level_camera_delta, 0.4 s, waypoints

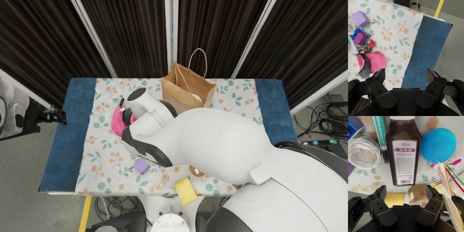R -24 797 173, 32 88 -35, 84 -9 53, 76. L -417 572 208, 0 100 0, -97 0 -26, 80. Camera 882, -2 92 39, 100 2 0

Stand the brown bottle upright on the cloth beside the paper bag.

R498554507494500508494 L500500500500500500500
